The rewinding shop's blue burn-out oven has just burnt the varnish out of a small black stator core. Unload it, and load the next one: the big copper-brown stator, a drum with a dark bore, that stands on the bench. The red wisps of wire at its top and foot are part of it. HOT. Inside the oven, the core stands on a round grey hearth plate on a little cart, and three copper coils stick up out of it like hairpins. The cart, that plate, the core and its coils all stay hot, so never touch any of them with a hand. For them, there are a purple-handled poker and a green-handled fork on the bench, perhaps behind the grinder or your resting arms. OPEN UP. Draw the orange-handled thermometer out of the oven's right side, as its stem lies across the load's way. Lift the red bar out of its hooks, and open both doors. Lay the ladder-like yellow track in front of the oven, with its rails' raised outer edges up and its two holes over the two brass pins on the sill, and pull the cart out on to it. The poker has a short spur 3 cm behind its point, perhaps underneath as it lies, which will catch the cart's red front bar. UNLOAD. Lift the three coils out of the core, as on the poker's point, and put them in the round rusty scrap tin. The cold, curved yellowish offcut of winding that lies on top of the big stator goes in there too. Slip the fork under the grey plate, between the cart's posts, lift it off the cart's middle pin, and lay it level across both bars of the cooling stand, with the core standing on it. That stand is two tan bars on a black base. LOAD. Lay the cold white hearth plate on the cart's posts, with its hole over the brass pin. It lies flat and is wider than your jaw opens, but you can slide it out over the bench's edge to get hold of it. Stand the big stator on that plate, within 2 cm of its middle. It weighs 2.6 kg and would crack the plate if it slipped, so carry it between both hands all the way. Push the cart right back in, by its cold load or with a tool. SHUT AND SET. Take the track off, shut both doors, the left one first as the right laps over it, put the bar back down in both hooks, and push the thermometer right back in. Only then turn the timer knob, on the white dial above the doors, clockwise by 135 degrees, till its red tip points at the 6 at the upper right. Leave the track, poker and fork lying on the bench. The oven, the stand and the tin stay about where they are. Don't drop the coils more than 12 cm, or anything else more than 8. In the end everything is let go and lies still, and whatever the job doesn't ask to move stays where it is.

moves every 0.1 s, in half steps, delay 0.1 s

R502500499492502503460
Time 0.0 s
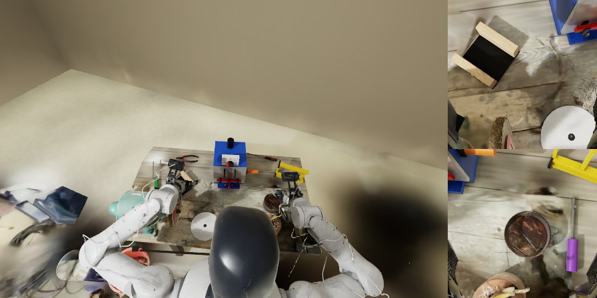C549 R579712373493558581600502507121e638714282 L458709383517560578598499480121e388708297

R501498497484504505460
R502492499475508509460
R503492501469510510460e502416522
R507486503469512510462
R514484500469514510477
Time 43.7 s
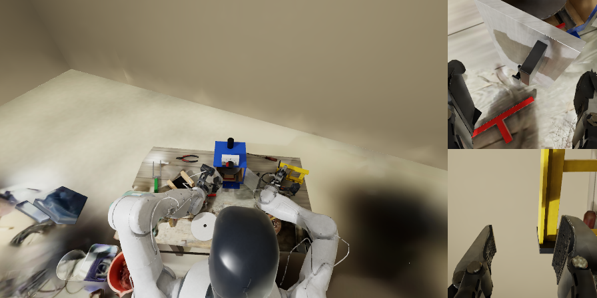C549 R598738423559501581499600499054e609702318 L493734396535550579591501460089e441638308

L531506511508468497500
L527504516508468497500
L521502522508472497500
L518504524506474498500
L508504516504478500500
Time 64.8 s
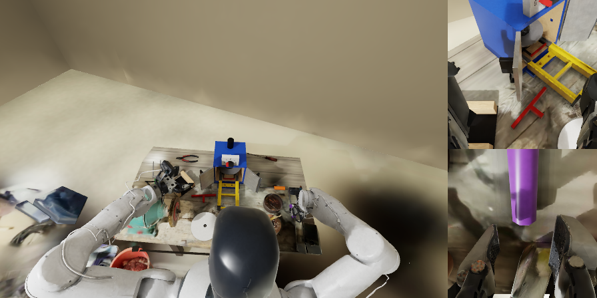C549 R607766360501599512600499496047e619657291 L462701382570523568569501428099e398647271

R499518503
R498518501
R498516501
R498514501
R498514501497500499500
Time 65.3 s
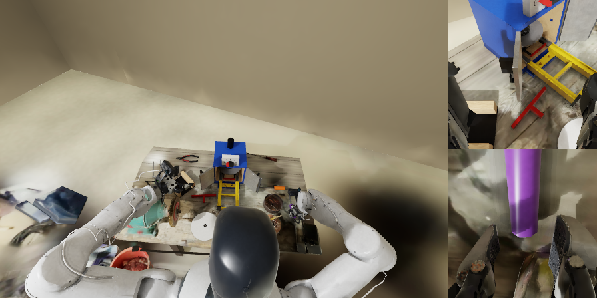C549 R607770361501599512600499496047e619659293 L462701382570523568569501428099e398647271

R498514501
R498510501e507510503
R497504499500498500460e507508500
R497502499501500502460
R497502499500500500465
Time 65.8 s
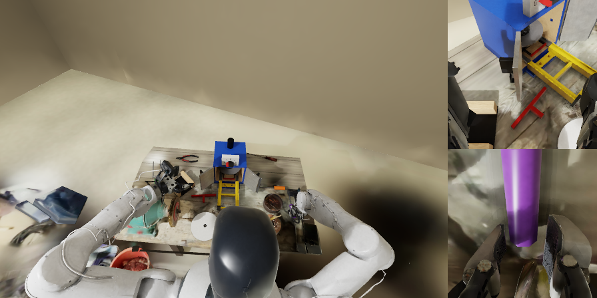C549 R607772361501599511600499497030e620661294 L462701382570523568569501428099e398647271

R497500499498500501477
R497500499498500501476
R497502499500500500476
R497502499
R498500497
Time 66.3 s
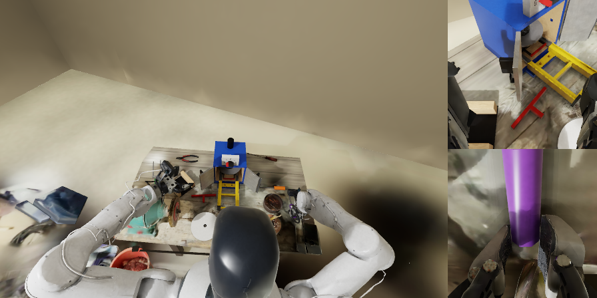C549 R607772361501599511600499496024e620661294 L462701382570523568569501428099e398647271

R498500497
hold
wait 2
R496476498
R494452499
R467434504505504511490
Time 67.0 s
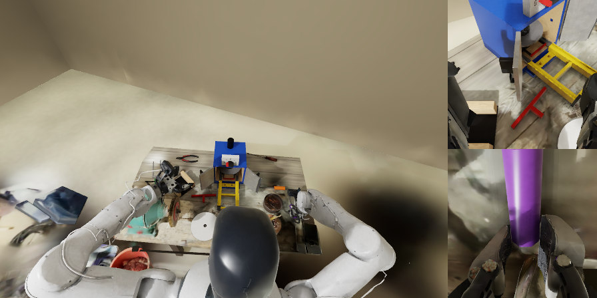C549 R607769360501599511600499497024e620660292 L462701382570523568569501428099e398647271

R440430502508508521490
R417426500509508530490
R407426499509508532490e534508453
R405426499509512532490e536516456
R401426496510514534490
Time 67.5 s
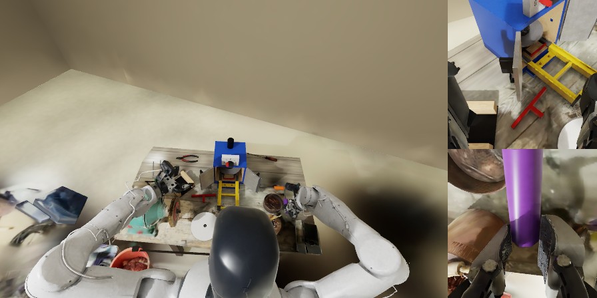C549 R590752360481597517597521489024e624658283 L462701382570523568569501428099e398647271

R401428494510514531490
R403430493508516528490
R402432491507514529490
R399432490508514528490e520522487
R399434490507514526490e517524494
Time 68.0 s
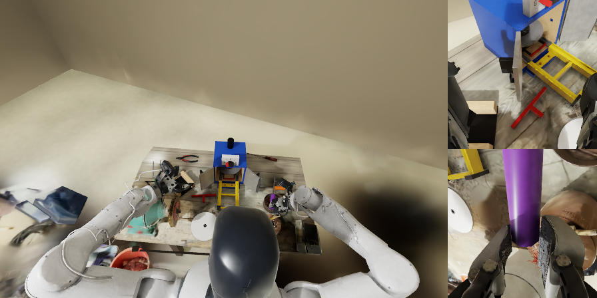C549 R565734359459587528585547476024e629660276 L462701382570523568569501428099e398647271

R396436490507512529490
R412452492503512524490
R427466494501510521490
R431470496502508518490
R456482497502504511490
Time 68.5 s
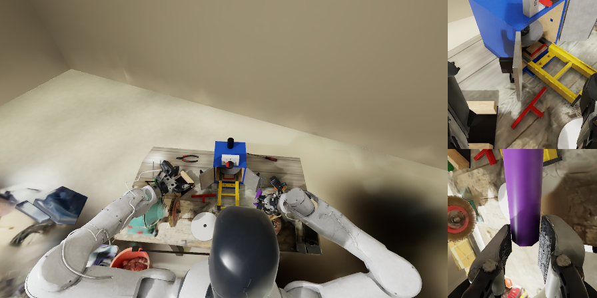C549 R543721357445575537568566468024e631663277 L462701382570523568569501428099e398647271

R452488502500504512490
R437488509497508518490
R426488507497508521490
R452494502498506511490
R451502505496504512490e488506534
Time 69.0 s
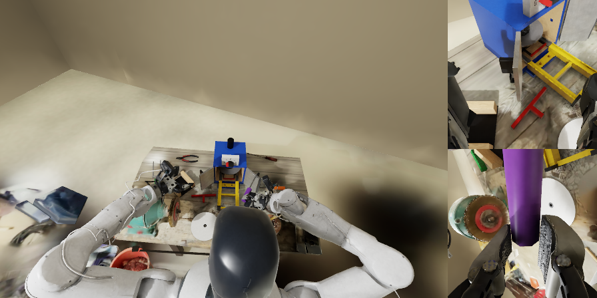C549 R529717359437567541556575464024e627661283 L462701382570523568569501428099e398647271

R436502515495508518490e482510547
R428504517492510521490
R453504508494504513490
R455510512494504513490
R441510523493510519490
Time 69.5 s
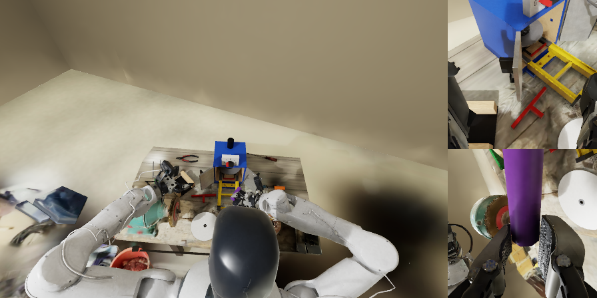C549 R515717362431559542542580457024e623662292 L462701382570523568569501428099e398647271

R431516522491510520490
R456512513493504511490
R457516515493504511490
R443518526492508517490
R433528526488508519490
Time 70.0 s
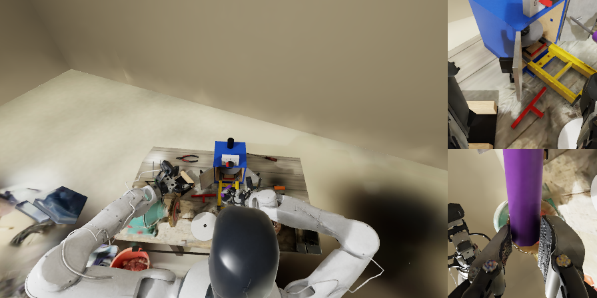C549 R502720368426551544526582449024e615665302 L462701382570523568569501428099e398647271

R457520518491506513490e478532540
R460522518490506511490e477536538
R447522529489508516490
R440530528487508517490
R460520516493506511490
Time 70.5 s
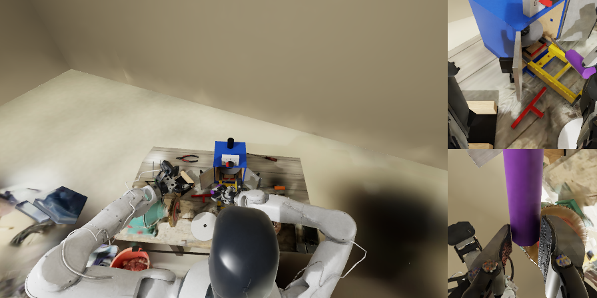C549 R490725375423545546511580441024e607672313 L462701382570523568569501428099e398647271

R475520520495504508490
R480520529494504509490
R482522528494504509490
R487514517496502505490
R497510514
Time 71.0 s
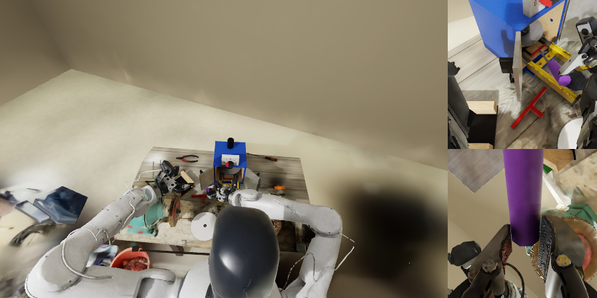C549 R484731381422541546503577436024e602678319 L462701382570523568569501428099e398647271

R502506515e502518503
R505506516e502518503
R506504513
R506504513
R506506513
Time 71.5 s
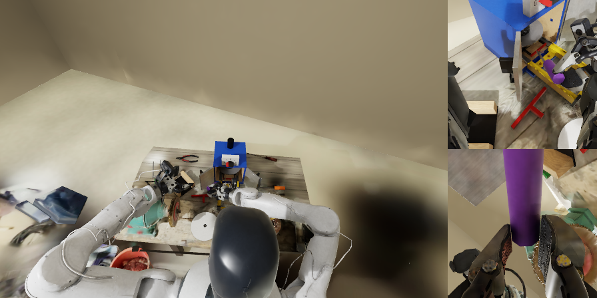C549 R485732384421541546503577436024e601681320 L462701382570523568569501428099e398647271

R506506513
R504504510
R502502506
hold
hold
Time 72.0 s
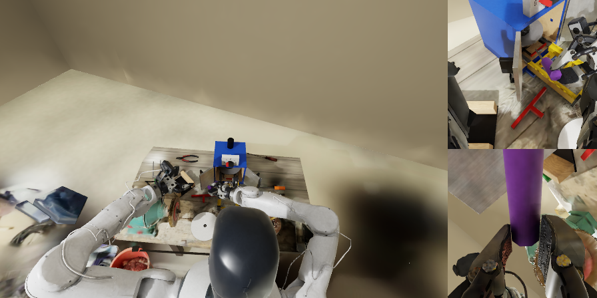C549 R486733386421541546502577436024e601682320 L462701382570523568569501428099e398647271

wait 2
R505506508499502503490
R513510518
R519514523
R520514525
R518516522
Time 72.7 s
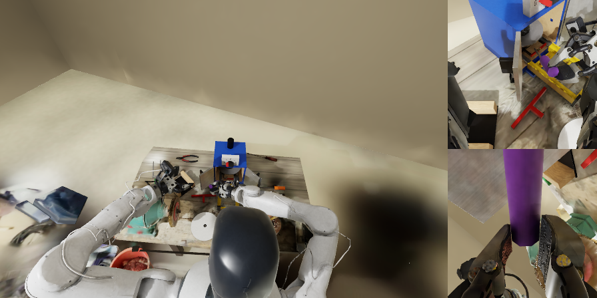C549 R488735389421540546501577436024e602684320 L462701382570523568569501428099e398647271

R517516520
R512510504
R506504487
R499500477
R498498475
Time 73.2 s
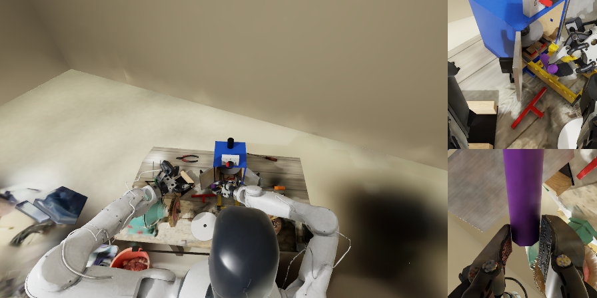C549 R491738390422540547501577436024e603685320 L462701382570523568569501428099e398647271

R501500457497498499490
R503500441496496500490
R510500430494486499490e538504478
R517500426494480499490e543506475
R522496430493478500490
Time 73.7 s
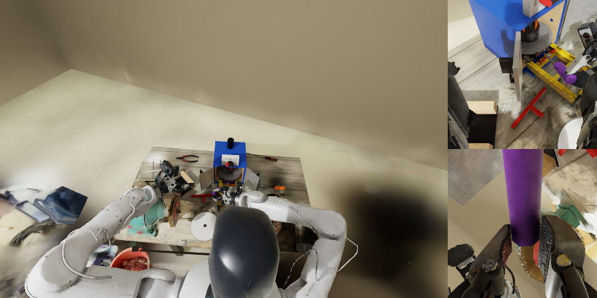C549 R492737378419542541506576435024e609684316 L462701382570523568569501428099e398647271

R522496430492476498490
R523496431494478499490
R522496434494478499490
R522498434493478497490
R523498436493478497490
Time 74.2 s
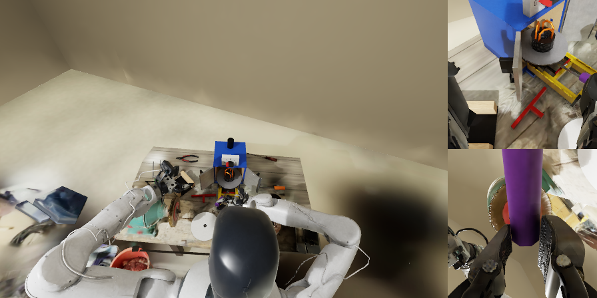C549 R498736360413544521520572434024e618683310 L462701382570523568569501428099e398647271

R525496435494478499490e529506475
R524496437496478498490e527508476
R523496438493478497490
R520496442493478497490
R514498463497486499490
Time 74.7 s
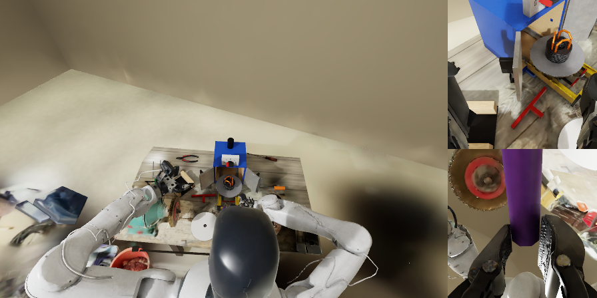C549 R504735345412547501536568436024e623683304 L462701382570523568569501428099e398647271

R510498470497490499490
R511498469496488498490
R509498473497490499490
R508500479499494498490
R508500479499494498490
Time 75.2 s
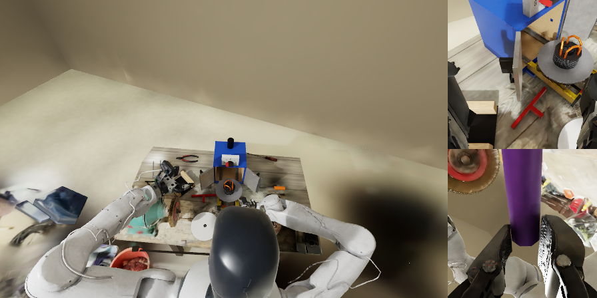C549 R506734338413548492542567439024e625682302 L462701382570523568569501428099e398647271

R505500478497492499490
R503500486
R504500488497496499490
R505500485499496498490
R506500484499494498490
